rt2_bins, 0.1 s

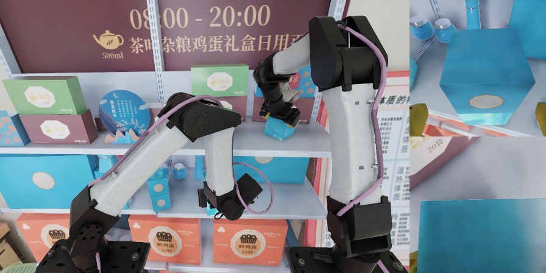R 467 -238 356, 39 -42 -82, -72 -69 1, 73. L 324 -2 147, 87 24 -43, 25 -97 -2, 93. Camera -246 0 670, 88 6 -47, 5 -100 -2

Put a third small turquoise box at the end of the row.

0 127 130 136 130 130 133 168 131 126 127 126 128 126 0
